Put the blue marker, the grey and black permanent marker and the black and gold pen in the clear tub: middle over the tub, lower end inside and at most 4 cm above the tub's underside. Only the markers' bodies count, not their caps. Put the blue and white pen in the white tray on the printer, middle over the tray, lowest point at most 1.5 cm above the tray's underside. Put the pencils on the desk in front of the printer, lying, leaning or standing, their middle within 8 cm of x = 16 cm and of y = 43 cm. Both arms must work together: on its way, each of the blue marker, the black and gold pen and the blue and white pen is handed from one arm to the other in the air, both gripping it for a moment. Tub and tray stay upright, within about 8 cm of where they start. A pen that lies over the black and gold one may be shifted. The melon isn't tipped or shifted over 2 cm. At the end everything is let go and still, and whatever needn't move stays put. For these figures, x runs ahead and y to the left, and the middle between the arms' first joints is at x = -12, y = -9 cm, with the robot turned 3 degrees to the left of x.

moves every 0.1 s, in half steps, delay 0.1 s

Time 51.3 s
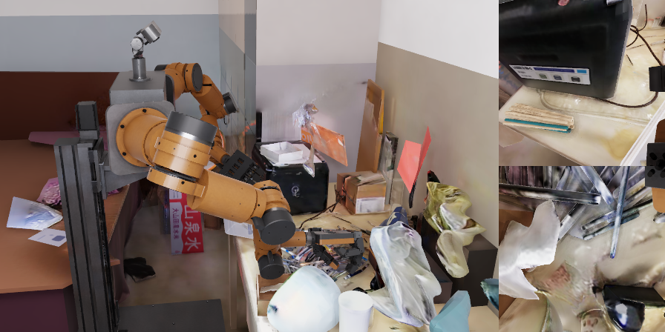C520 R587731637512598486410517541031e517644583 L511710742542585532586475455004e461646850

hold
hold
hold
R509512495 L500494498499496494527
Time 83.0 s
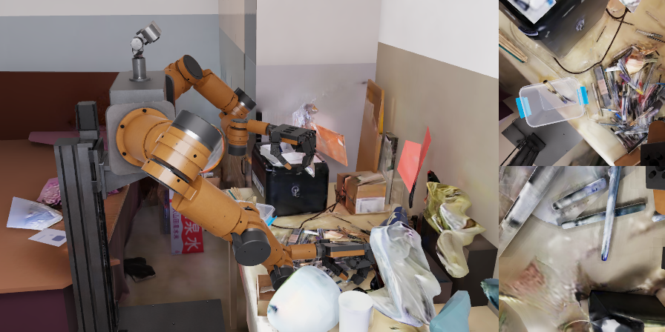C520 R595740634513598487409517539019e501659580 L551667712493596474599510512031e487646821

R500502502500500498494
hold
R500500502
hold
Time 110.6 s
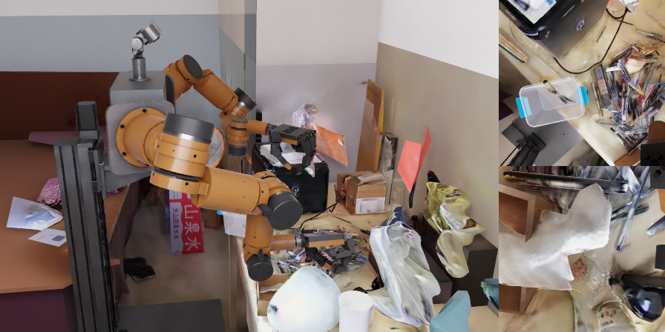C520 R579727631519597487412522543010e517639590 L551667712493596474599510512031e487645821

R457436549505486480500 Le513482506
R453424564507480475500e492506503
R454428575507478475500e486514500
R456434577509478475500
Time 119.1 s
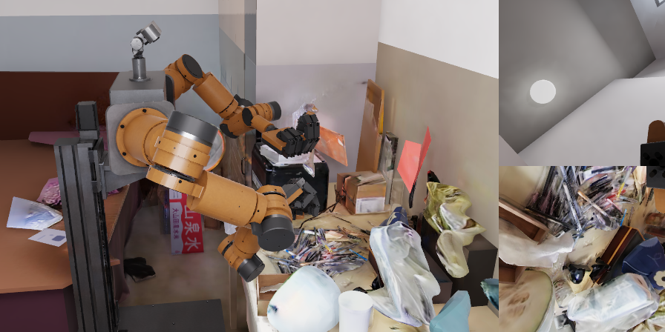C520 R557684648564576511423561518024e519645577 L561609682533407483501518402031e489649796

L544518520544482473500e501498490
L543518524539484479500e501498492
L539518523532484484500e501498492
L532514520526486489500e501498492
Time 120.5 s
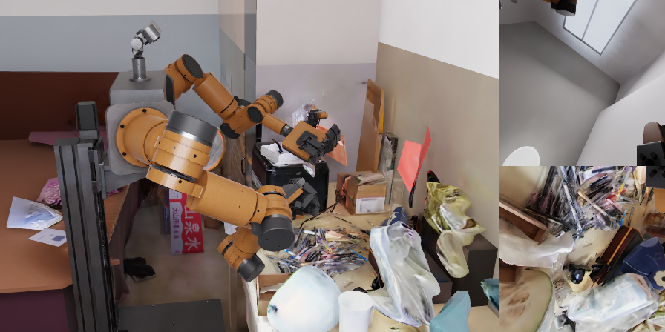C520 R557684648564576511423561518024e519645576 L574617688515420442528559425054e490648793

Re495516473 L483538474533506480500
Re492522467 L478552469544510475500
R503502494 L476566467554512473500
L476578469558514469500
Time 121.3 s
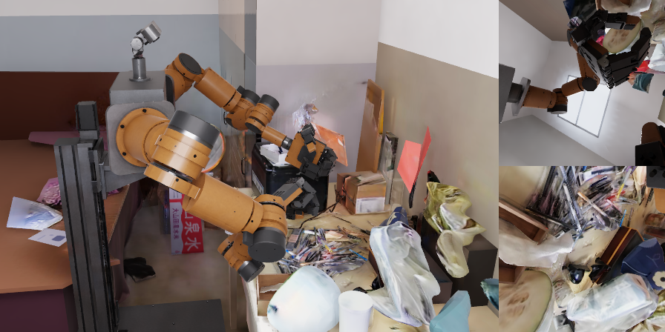C520 R556684649564576511423562518024e518649571 L565648677478489403551583479057e496640796

L487594508564514470500
L493590519564514470500
L496588528566514470500
Re494510485 L501582536564514470500
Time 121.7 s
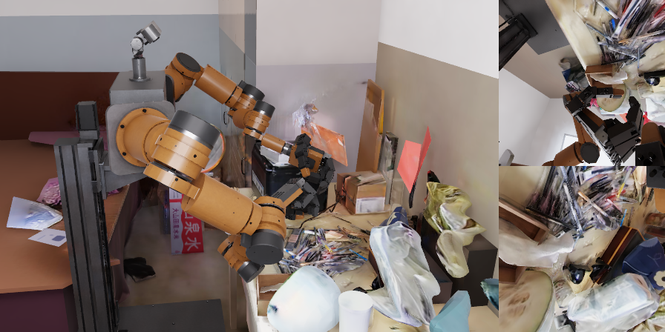C520 R557684648564576511423561518024e517650569 L562669680471546416570570514057e498635794

Re492512483 L506576543564514470500
L509570552564512472500
L511564554564512472500
L511562556564510472500e491512479
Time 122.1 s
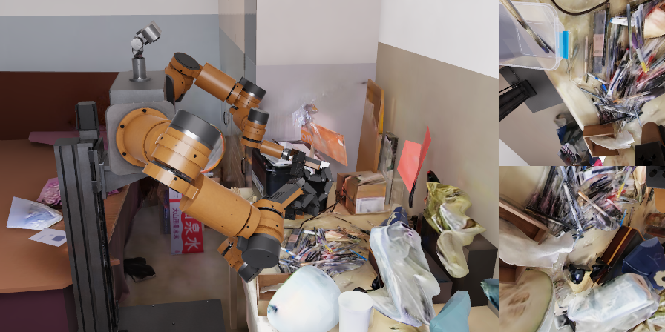C520 R557684648564576511423561518024e516651568 L564687691480587454586538535057e499631791

L507564553562508474500e483524474
R496504516502492500500 L504584545553504481500
R494506533506482501500e499502492 L503598539546502484500
R492506547508474501500e503500494 L500598530534498490500
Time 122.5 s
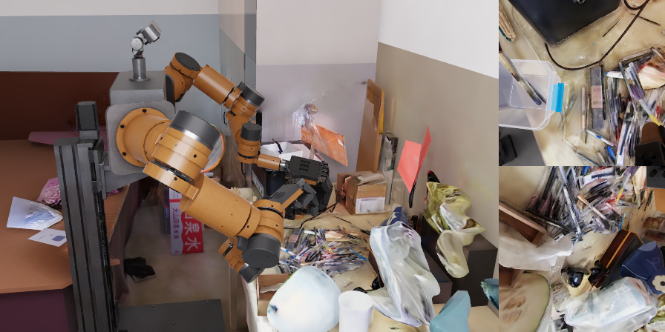C520 R556685651563576516422561515024e516651568 L567703703497600499592504540057e496635783

R489508557508470501500 L501592524521496497500
R488508561510468501500 L504578529512496500500
R488508561510468501500 L506566535506496501500
R492506547506476499500 L506546533
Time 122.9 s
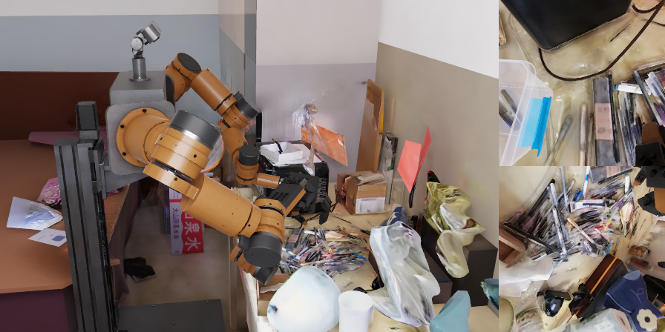C520 R553687664555575536419558501024e517651568 L568722710500599513590495542057e488642774

R493504537506482499500 L505532525502498502500
R495502520504490501500 L504516513
Le494510503
Le493510505
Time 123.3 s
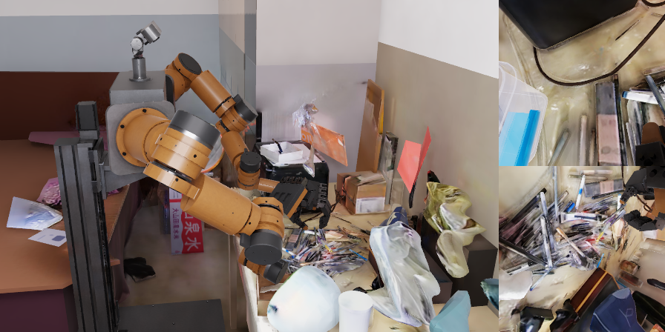C520 R552688670550574545419559494024e516651571 L569728714499599514590495543057e486644773

hold
hold
hold
L500508514498498498500
L499514526497494496500
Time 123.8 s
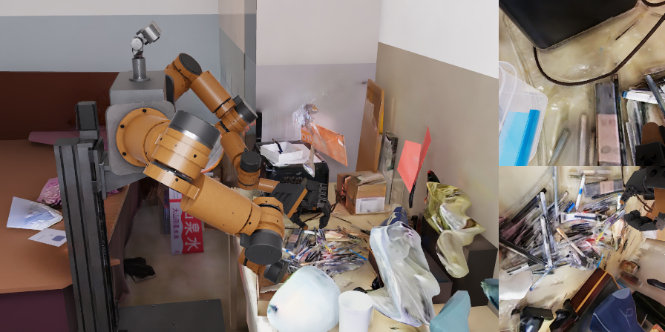C520 R552688671550574545419559494024e516651571 L569728714499599514590495544057e485645774

L497518538497492496500
L498520544495490495500
L501516542496492497500
L499514540496494497500
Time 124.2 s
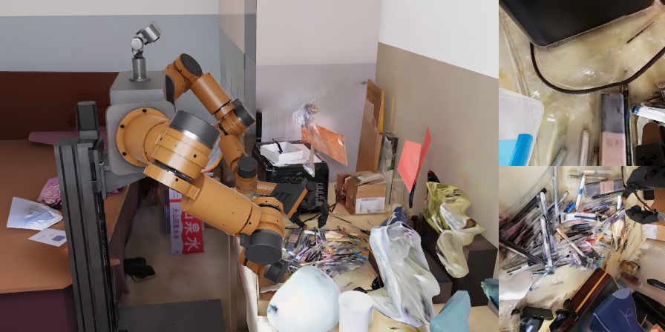C520 R552688671550574545419559494024e516651571 L569731723502599510587494550057e483649777

L501512526496494497500
L500514512
L501512504
L499512504e488510496
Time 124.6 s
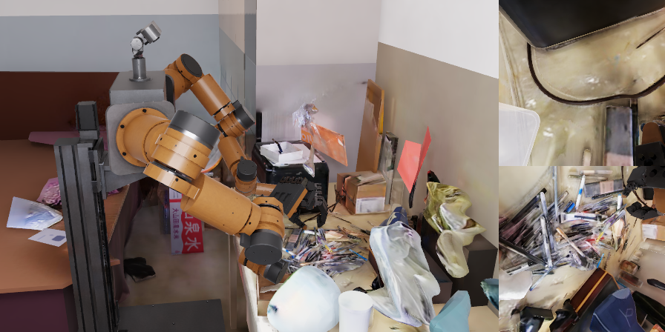C520 R552688671550574545419559494024e516651571 L569734727502600508585493552057e482650778

L500506502e490510501
L500504502
hold
hold
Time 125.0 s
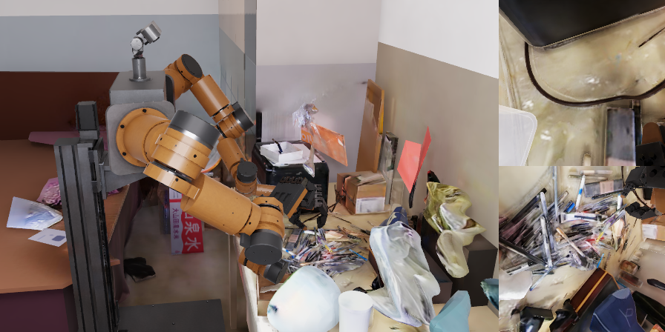C520 R552688671550574545419559494024e516651571 L569735728502600509585493552057e481651778

hold
L496500499
L494500499
L492500501
L488500500
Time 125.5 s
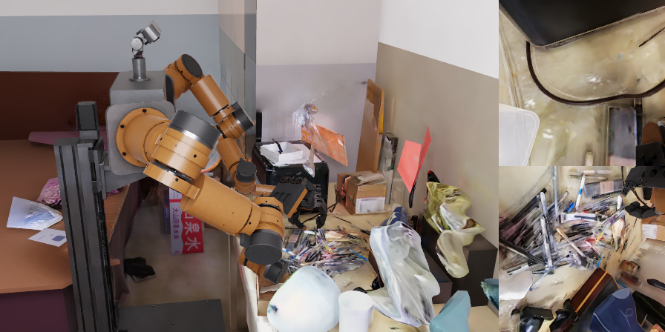C520 R552688671550574545419559494024e516651571 L569735728502600508585494552057e481652778

L486500500
L486502500
L484502498
L482500498
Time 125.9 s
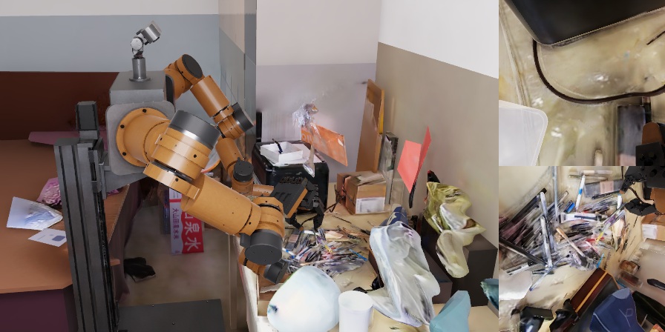C520 R552688671550574545419559494024e516651571 L566735728502600508585493552057e480653780

L482500500
L484500500
L486502500
L486502500
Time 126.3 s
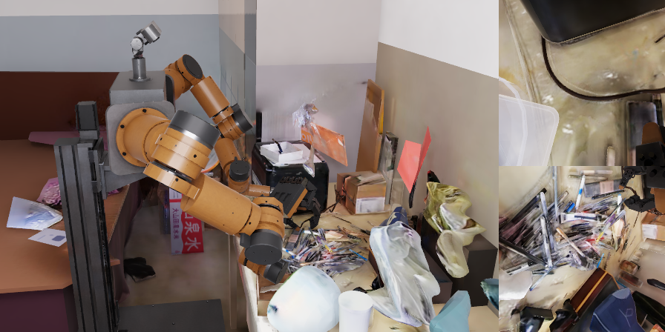C520 R552688671550574545419559494024e516651571 L562735727502600508585493552057e480654782

L488500500e491510511
L492500499e491510509
L494502501
L496500501
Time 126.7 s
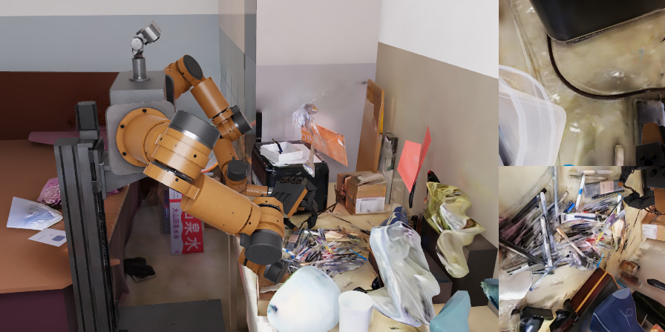C520 R552688671550574545419559494024e516651571 L559735727502600508585494552057e478656784

hold
hold
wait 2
L504490499
L508480497502502500500
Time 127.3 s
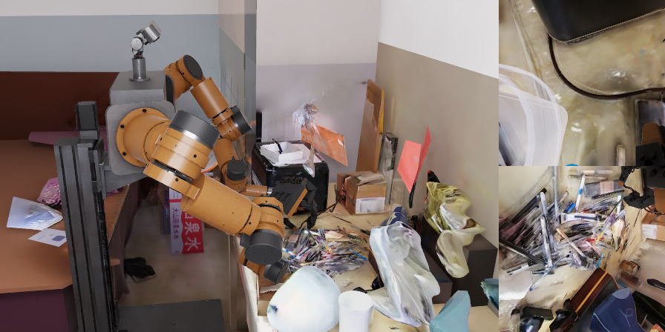C520 R552688671550574545419559494024e516651571 L559735727502600509585494552057e479655785

L515484494502512500500
L521490491502520502500
L523494491504522503500
L523496491502522500500
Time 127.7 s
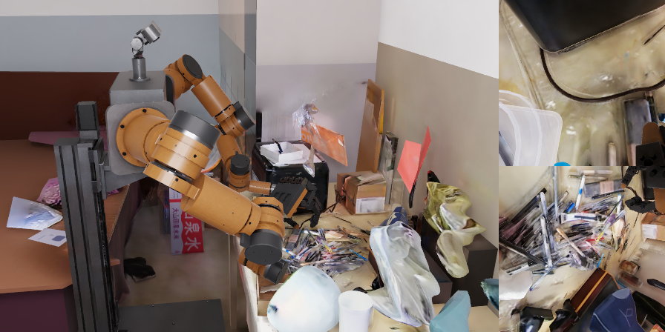C520 R552688671550574545419559494024e516651571 L562732725502599510590494542057e483653790

L523498491502522500500
L523498491504524501500
L521496493504520501500
L517496494504516501500
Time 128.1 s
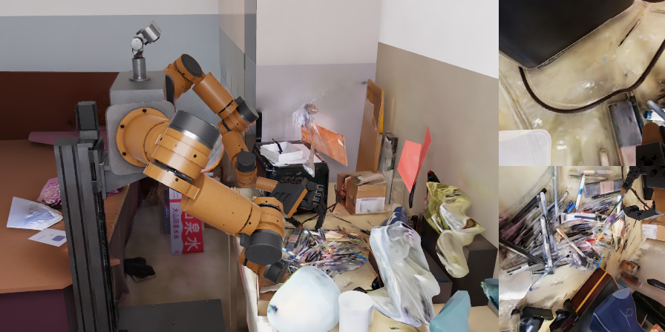C520 R552688671550574545419559494024e516651571 L567732723503599512597494526057e487649794

L508498497502510500500
L504500501
hold
hold
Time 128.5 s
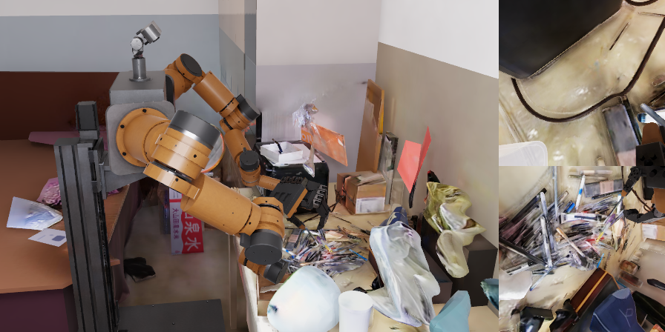C520 R552688671550574545419559494024e516651571 L569732722503599513598494520057e489648796

hold
L502500500500500500469
L506500501498498500469
L506500501
